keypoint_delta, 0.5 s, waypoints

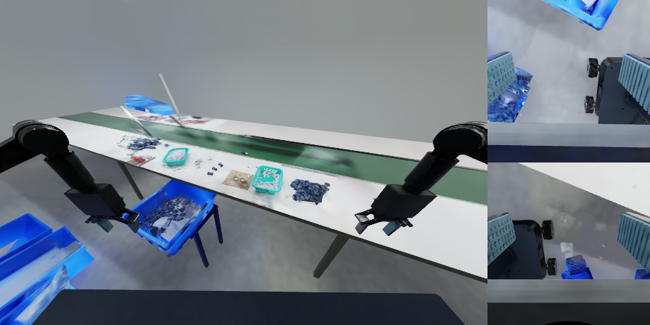R 445 467 272, -1 100 2, 100 1 -5, 84. L -430 462 280, -2 100 3, 100 2 -1, 84. Base. Camera 559, 0 54 84, 100 1 0

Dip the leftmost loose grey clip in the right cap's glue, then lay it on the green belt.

R500500500499500501499500501 L500500499499500500499500500 B514494485
